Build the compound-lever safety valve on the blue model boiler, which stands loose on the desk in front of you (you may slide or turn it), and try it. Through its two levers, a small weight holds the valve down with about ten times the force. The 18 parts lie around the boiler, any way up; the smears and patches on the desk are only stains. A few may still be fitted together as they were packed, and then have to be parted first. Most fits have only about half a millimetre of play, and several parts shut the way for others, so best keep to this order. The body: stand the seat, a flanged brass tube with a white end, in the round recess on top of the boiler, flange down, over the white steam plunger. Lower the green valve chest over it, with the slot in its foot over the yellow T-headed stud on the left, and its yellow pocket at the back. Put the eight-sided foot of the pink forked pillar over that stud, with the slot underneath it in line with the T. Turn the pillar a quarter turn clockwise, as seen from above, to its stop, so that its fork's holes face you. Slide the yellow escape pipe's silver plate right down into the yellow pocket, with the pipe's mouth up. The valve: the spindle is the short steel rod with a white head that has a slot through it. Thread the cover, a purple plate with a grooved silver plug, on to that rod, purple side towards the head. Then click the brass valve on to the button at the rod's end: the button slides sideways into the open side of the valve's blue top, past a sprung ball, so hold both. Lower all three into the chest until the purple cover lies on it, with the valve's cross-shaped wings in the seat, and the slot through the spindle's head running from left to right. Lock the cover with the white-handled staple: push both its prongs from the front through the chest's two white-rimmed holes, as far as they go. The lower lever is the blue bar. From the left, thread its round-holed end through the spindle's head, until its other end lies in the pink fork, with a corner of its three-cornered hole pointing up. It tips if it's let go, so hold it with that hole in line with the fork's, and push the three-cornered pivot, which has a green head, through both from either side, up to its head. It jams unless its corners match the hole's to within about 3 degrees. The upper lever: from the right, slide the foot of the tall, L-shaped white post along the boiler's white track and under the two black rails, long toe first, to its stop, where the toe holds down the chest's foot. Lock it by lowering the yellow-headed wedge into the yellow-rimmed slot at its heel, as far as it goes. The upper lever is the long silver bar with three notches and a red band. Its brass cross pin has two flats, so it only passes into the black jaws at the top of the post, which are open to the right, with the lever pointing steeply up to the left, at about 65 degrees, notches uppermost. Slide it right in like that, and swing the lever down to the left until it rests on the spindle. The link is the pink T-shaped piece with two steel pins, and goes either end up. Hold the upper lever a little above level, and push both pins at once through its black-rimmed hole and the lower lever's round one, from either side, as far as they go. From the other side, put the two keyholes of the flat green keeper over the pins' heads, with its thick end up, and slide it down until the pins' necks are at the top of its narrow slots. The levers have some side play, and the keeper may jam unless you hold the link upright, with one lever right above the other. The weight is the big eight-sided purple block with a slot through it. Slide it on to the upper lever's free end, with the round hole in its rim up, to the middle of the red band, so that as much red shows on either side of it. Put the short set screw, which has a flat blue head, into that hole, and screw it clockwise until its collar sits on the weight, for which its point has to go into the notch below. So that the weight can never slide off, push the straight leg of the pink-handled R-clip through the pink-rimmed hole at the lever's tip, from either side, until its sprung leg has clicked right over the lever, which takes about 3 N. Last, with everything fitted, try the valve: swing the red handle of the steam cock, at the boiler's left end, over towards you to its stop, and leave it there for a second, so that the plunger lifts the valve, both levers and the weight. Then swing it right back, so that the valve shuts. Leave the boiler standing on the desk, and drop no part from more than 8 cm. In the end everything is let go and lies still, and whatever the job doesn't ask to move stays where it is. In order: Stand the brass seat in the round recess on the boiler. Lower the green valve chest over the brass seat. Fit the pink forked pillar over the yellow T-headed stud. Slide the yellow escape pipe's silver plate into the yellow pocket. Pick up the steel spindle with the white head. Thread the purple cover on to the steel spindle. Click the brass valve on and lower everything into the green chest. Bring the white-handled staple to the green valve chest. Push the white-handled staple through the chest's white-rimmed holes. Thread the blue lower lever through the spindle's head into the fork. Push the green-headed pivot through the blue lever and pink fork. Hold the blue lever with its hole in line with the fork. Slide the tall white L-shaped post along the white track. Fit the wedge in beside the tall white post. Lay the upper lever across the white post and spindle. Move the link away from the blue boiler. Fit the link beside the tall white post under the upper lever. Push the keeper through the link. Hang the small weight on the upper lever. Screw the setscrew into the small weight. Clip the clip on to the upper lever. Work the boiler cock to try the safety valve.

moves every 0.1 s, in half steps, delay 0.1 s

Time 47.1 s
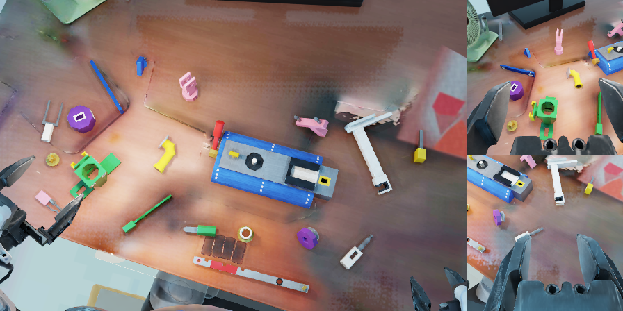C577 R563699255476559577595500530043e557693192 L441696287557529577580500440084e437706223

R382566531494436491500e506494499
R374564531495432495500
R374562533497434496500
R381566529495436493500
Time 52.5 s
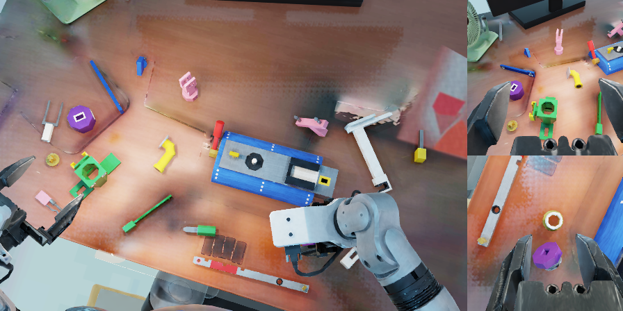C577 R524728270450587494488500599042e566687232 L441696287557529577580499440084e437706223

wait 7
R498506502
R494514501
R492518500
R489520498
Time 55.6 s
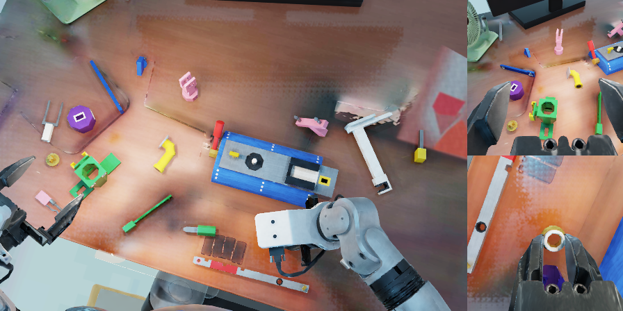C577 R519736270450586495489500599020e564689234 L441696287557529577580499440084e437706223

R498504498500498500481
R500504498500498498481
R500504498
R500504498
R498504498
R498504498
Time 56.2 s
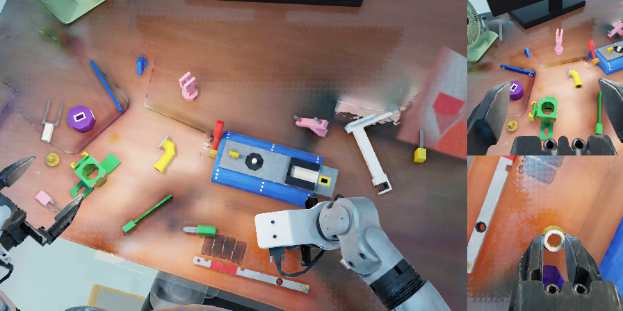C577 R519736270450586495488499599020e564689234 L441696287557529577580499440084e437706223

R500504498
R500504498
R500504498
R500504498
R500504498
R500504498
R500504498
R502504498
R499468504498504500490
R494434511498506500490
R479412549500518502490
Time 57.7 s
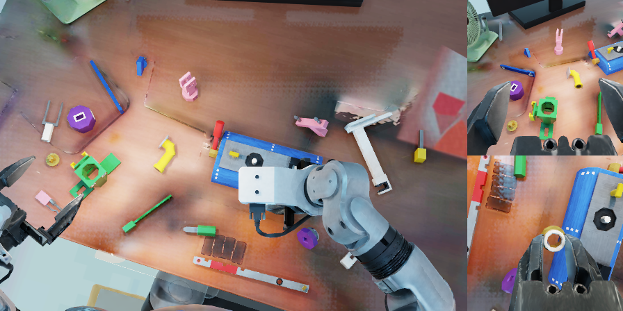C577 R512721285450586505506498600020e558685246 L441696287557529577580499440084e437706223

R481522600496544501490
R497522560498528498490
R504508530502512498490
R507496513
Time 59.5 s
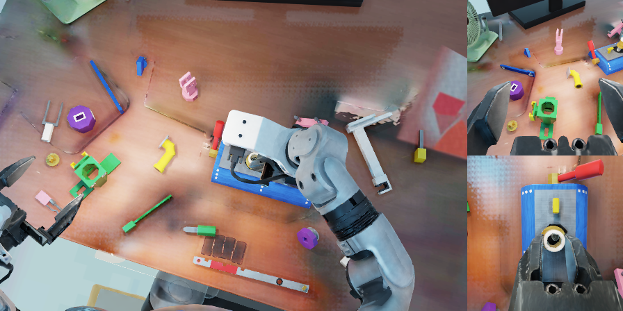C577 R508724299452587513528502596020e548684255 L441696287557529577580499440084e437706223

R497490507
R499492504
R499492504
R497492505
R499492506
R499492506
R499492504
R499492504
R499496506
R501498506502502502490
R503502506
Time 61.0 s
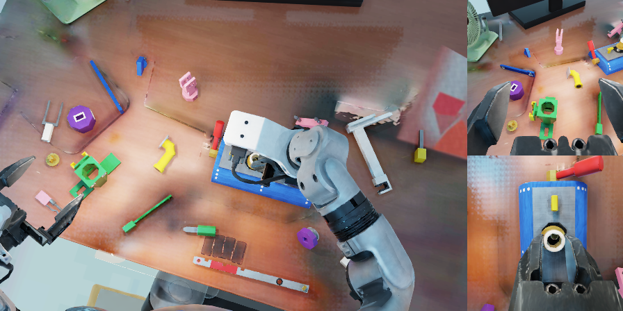C577 R509725300452587514529501596020e548685254 L441696287557529577580499440084e437706223

R496500503
R496498503
R498498502
R496496503
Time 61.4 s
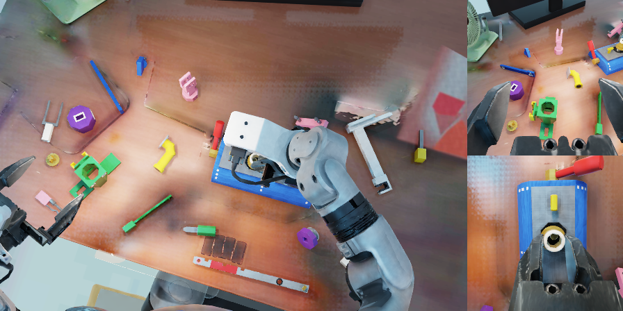C577 R509726300452587514530501595020e548685254 L441696287557529577580499440084e437706223

R496496503
R496496503
R499496504
R498496502
R498496502
R496494503
R496494503
R496494503
R496494503
R496494503
R498496502
R498496502
R498496502
R498498502
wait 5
R500500502
R500504502
R500506502
R500508502
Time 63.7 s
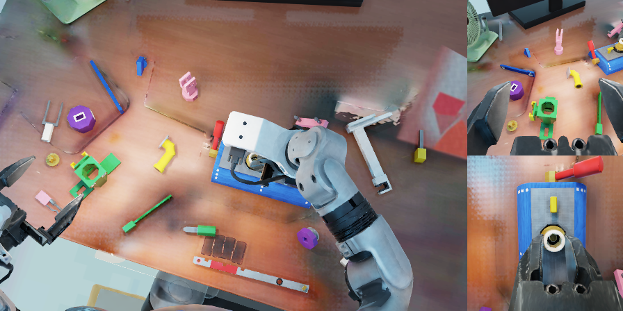C577 R508726300452587515529500596020e547685254 L441696287557529577580499440084e437706223

R502510500
R502512498
R502512498
R500510498
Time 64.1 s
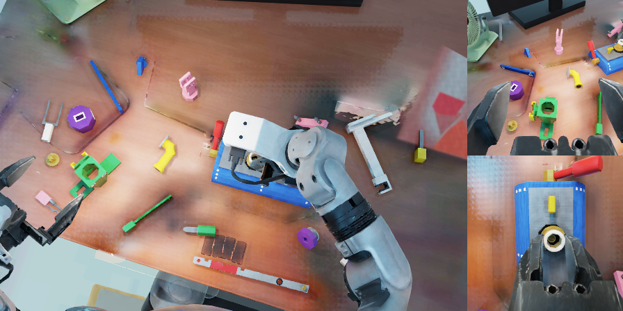C577 R509727300452586515529499596020e547685254 L441696287557529577580499440084e437706223

R500512498
R502512498
R502514498
R501514496
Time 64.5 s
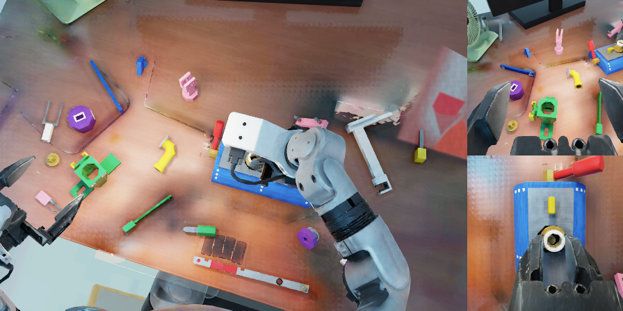C577 R508728301452586515528499596020e547686254 L441696287557529577580499440084e437706223

R500500500500500500490
hold
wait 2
R500500498498502500490
R501496496498504500490
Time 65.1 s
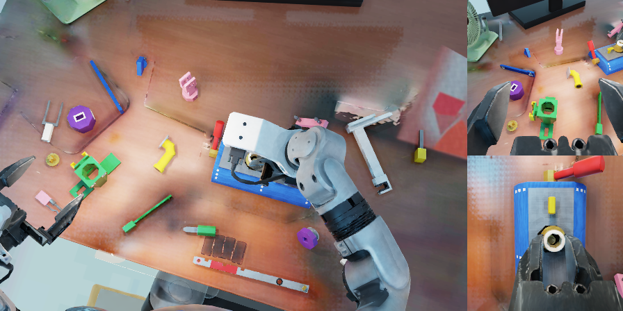C577 R508728301452586515528499596020e547686254 L441696287557529577580499440084e437706223

R501496496
R501498496
hold
hold
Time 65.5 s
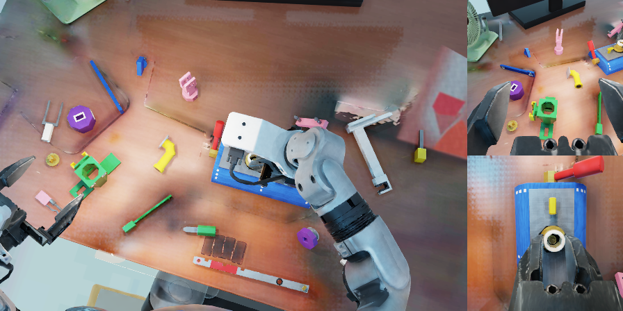C577 R508727300452586515529499596020e547686254 L441696287557529577580499440084e437706223

hold
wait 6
R498504500
R500504500
R500504502
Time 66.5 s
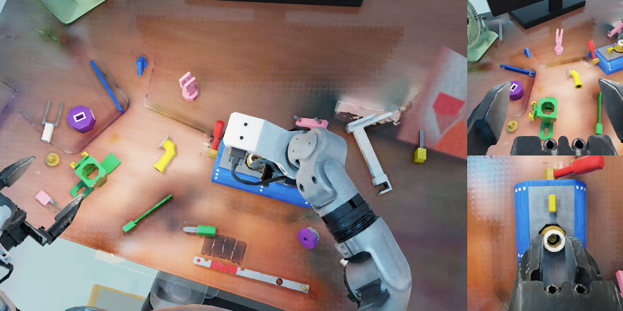C577 R509728300452586515530499595020e547686254 L441696287557529577580499440084e437706223

R500502500
R502502498
R499502496
R497502496
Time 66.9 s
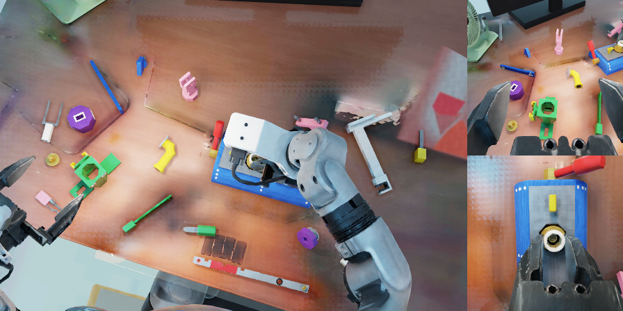C577 R509728300452586515529500596020e547686254 L441696287557529577580499440084e437706223

R496502499
R496502501
R496504503
R499504504
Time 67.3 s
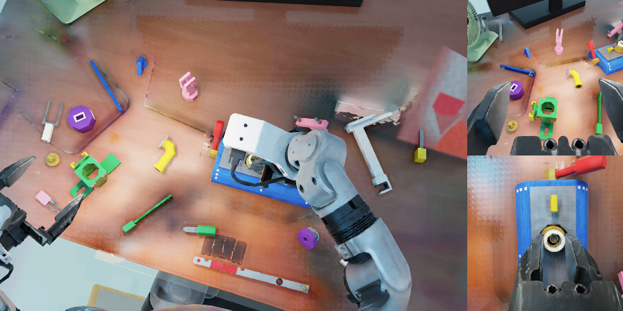C577 R508728300452586515530500595020e547686253 L441696287557529577580499440084e437706223

R501502504
R502500502
hold
R502500498
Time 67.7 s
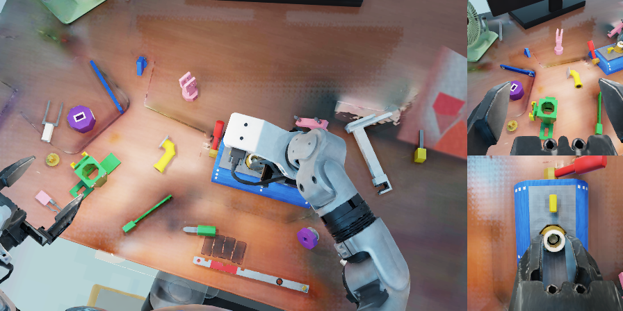C577 R508729300452586515530500595020e547686253 L441696287557529577580499440084e437706223

hold
R500502498
R498502500
R496504501
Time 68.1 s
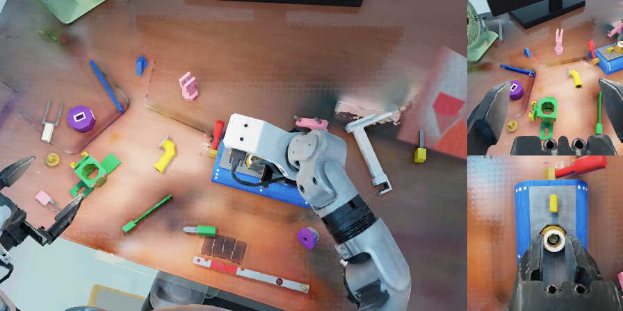C577 R508728300452586515530500596020e547686253 L441696287557529577580499440084e437706223

R498504500
R498504502
R500506502
R500508500
R500508500
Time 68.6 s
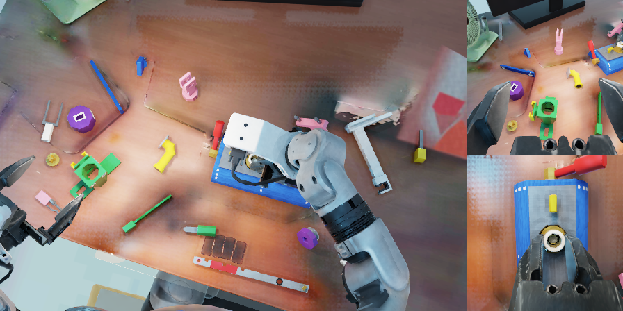C577 R508729300451586515530500595020e547686253 L441696287557529577580499440084e437706223

R500500500
hold
hold
hold
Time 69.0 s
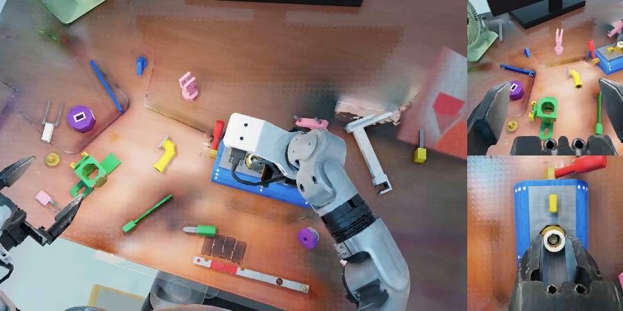C577 R508729300451586515530500595020e547686253 L441696287557529577580499440084e437706223

R500502500500500500521
R500502500500500500521
R500500500500500500516
hold
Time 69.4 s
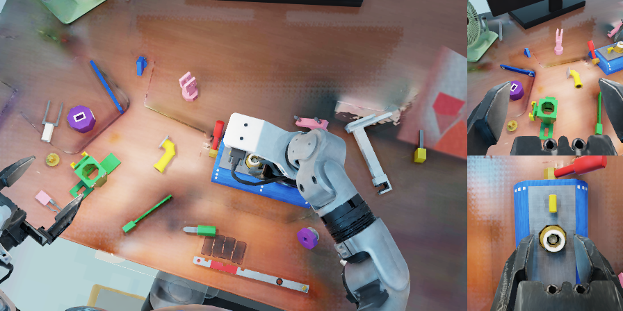C577 R508729300452586515530500595037e547686253 L441696287557529577580499440084e437706223

hold
hold
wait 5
R509482496 L502508502499512515475
R521466494 L505516503498522529475
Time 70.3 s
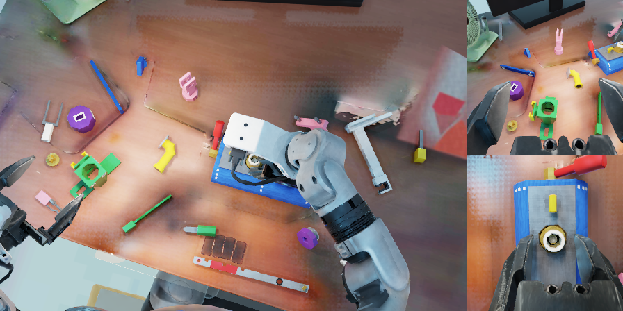C577 R509728300452586515530500595039e548686253 L441696287558529577580500440079e436705223

R539444478506508509500 L505528505497536547486
R544432465512516520500 L505534505496542554500e447454498
R552424445521526533500 L505538505495544558500e443444499
R557418438528534541500 L507536507495546558500
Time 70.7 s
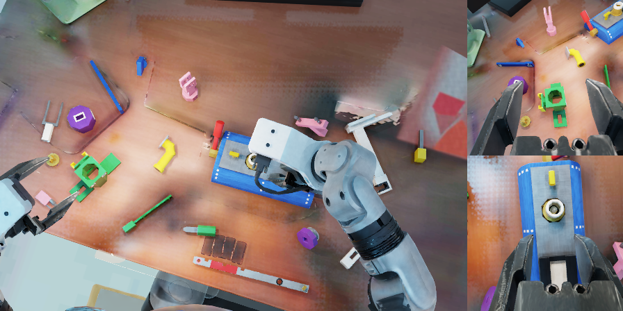C577 R516722297450584520535499594039e555686249 L441700288561544565566516427060e431701223

R559410436535538546500 L510532508497546556500
R563406437539538545500 L503536507497544558500
R572402439541540543500 L501536506497544560500e462440524
R574406439541540541500 L499536506497544560500e462432526
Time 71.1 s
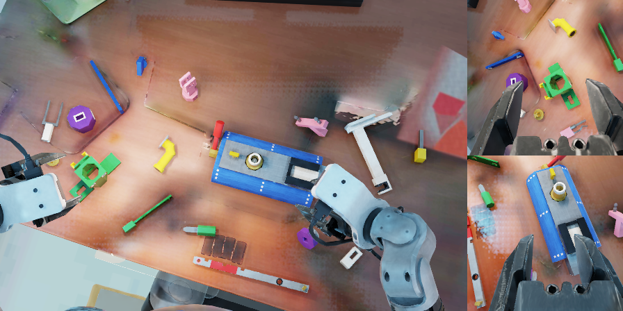C577 R528710282437562547559499581039e563694222 L443707289556570544529533410060e422691227

R567416444534536536500 L502532508497544558500
R558428450530530531500 L502532512499542555500
R535456471518518519500 L500530512499542557500
R515480485510508508500 L498532511497542560500e490430551
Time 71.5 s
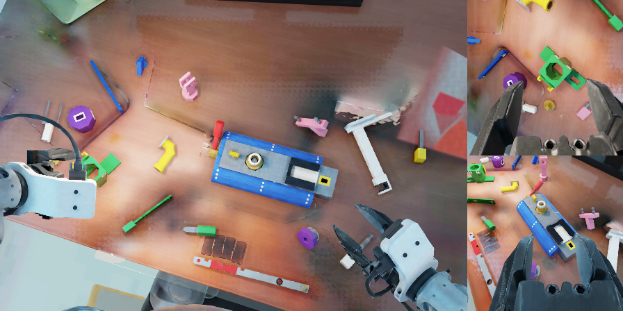C577 R540697273439537570576500565039e558698205 L444713290537588528491534406060e417680234

R501494496 L498530511497544560500e495420556
R497502496 L500532508497544558500
R497504494 L500532512499542555500
R497504494 L498532511499542555500
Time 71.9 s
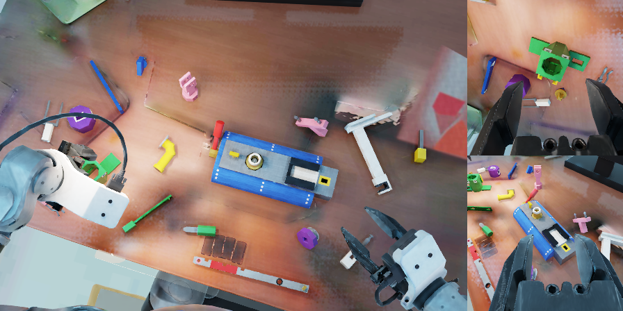C577 R541694272441534573577499563039e556699204 L445718292510597520453522415060e416669244

R497504496 L488536500494532552500
R497506496 L487550484487528549500
R497506496 L478526494493516538500
R497506494 L482506503500508520500
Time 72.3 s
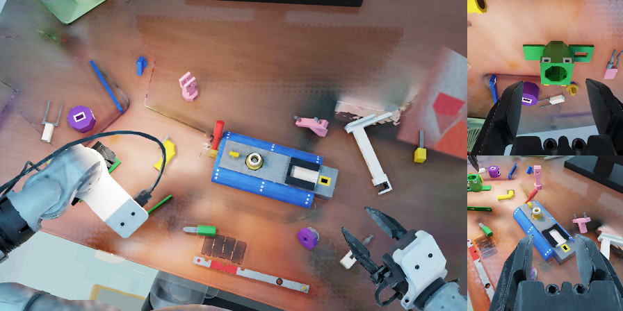C577 R541694272441533573577498563039e556699204 L446723292487598517431504427060e419670253

R497506494 L489496506503500507500e500492502
R497506496 L496492509
R497506496 L498492511
R497506496 L500492510
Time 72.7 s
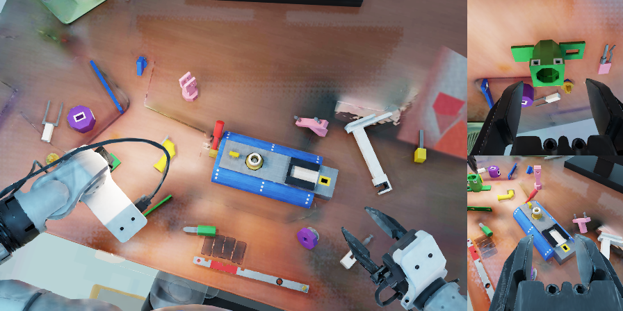C577 R541694272441533573577498563039e556699204 L444725291482597516430499429060e420671254

R497506496 L498490513
R497506496 L498490513
R497506496 L498490513
R497504496 L498490513
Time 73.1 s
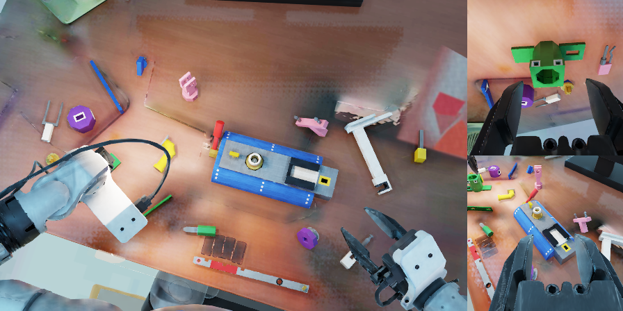C577 R541694272441534573577499563039e556699203 L444725291482597516429499429060e420671254

L498490513
L498494509
L498494509
L498494509
L498494509
L498494509
L498494509
L499494506
L499494506
L499494506
L499494506
L499494506
L501496506
L501496506
L499496506
L500502508
L498510511
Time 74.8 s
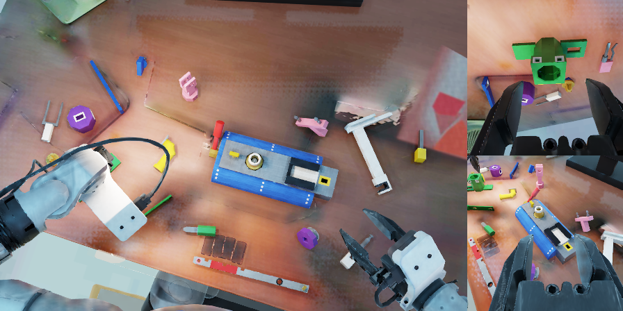C577 R541695272440534573577500564039e556699203 L444724292482597517430500429060e420671254

L498514511
L496514511
L496514511
L496512511504498499500e503494506
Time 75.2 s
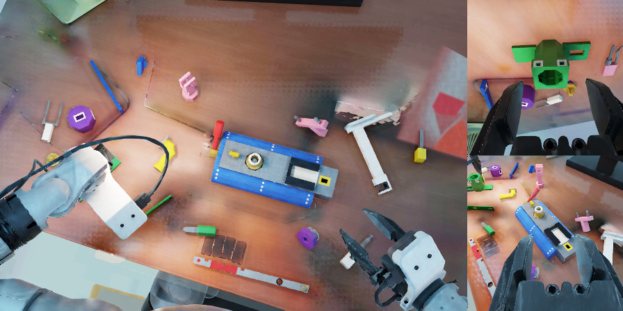C577 R541695272440534573577500564039e556699203 L444727293482597517430500429060e420672255

L498510509e501492506
L497510505
L498514502
L497510507
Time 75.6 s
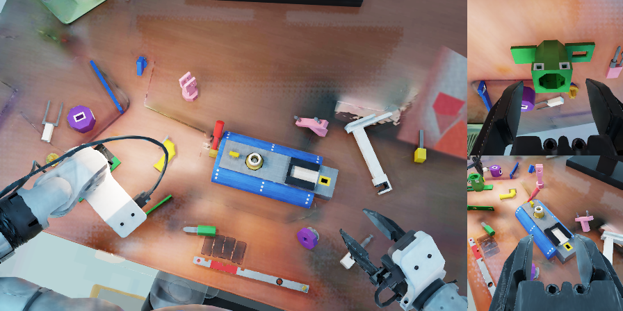C577 R541695272440534573577500564039e556699203 L443729294482597518430500428060e420672255

L498508509
L498508509
L499506506
L499506506
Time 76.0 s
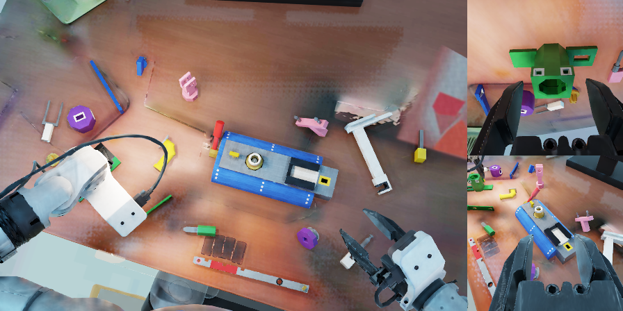C577 R541695272440534573577500564039e556699203 L443731294482597518431501428060e420673255

L499508506
L499510506
L497510507e503496506
L497508507e503494506
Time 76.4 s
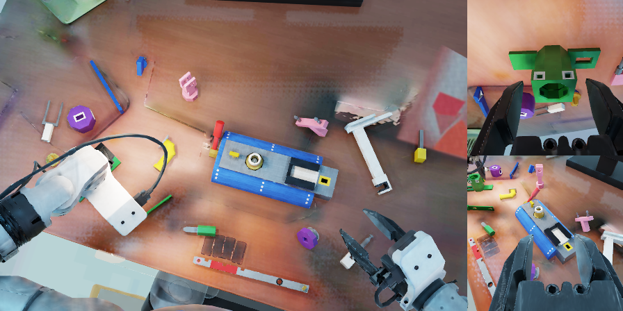C577 R541695272440534573577500564039e556699203 L443732295482597519430501428060e421674256

L497504505502498500460
L498504500500498500460
L498498502502498500460
L498498502500498502465
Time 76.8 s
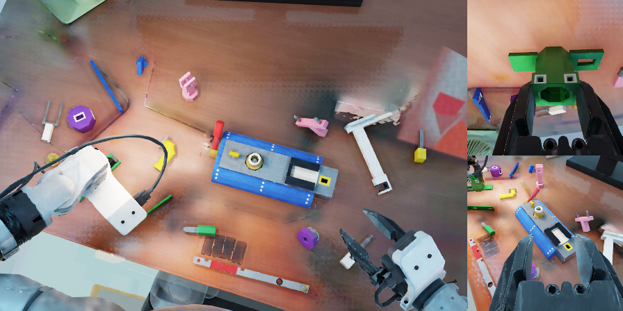C577 R541695272440534573577500564039e556699203 L443733295482597519430501428037e421673256

L500498502500498500465
L500498502502500500464
hold
hold
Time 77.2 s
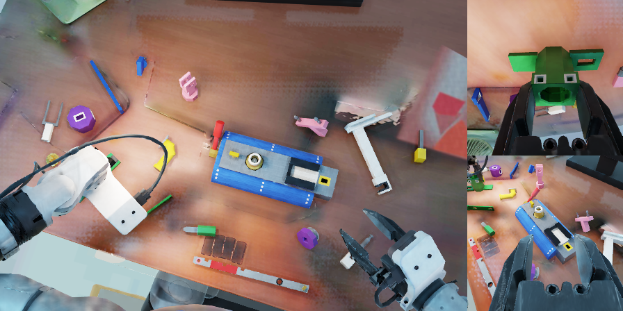C577 R541695272440534573577500564039e556699203 L442733295482596519431501428037e421673256

hold
hold
L509468502500502500490
L517436503500506500490
L558424505500526500490
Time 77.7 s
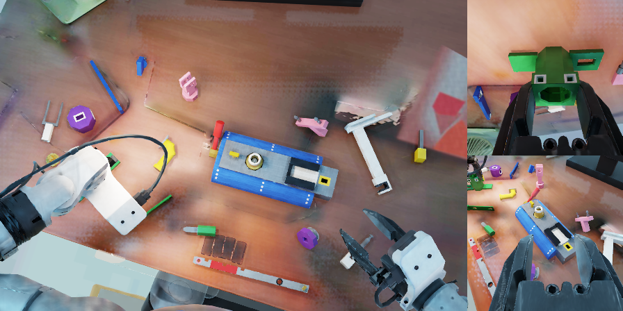C577 R541695272440534573577500564039e556699203 L443732295482596519430501428037e421673256

L595432506500544500490
L622448507500556500490
L620458507501558504490
L619472503499558506490
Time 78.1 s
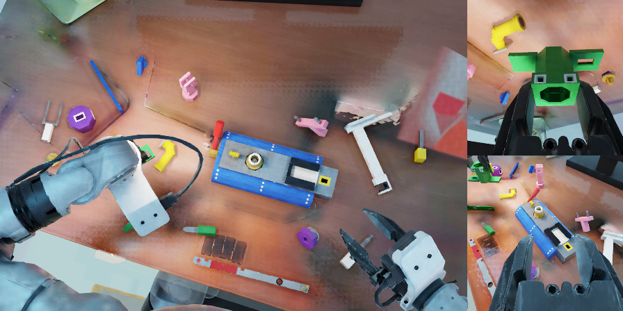C577 R541695272440534573577500564039e556699203 L458720297488597523417503445037e425673262

L616484500495558507490
L617500493491558508490
L620500501495558507490
L625504506497560505490
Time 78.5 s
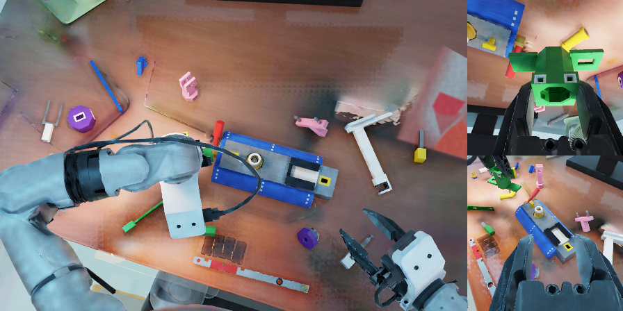C577 R541695272440534573577500564039e556699203 L484714298498596527401503485037e441671277

L625508512501558504490
L607512514501550504490e594476522
L594514512502544502490e584470514
L547508513503524504490
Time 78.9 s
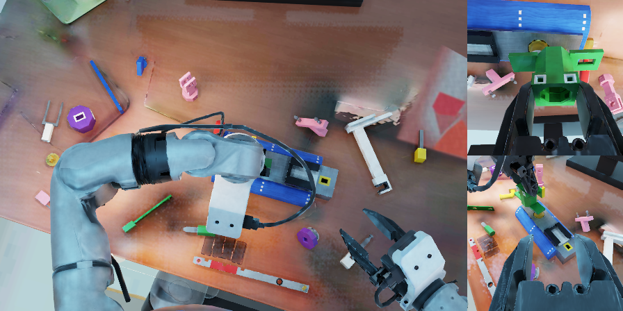C577 R541695272440534573577500564039e556699203 L504716298506597525401502517037e457671283

L519506504498512502490
L505496505
L508492500
L508490500
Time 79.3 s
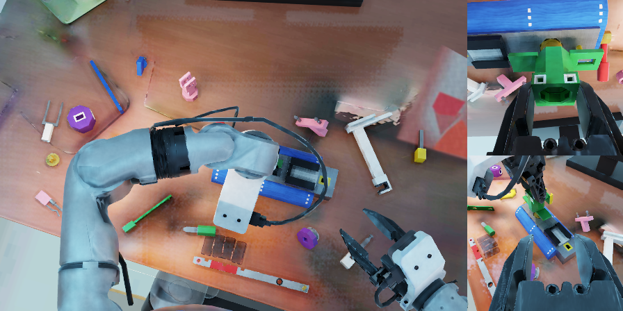C577 R541695272440534573577500564039e556699203 L509718300507597524404500527037e462669283

L509490502
L509490502
L509490502
L509490502
L509490502
L509490502
L508490500
L508490500
L506492501
L504494501
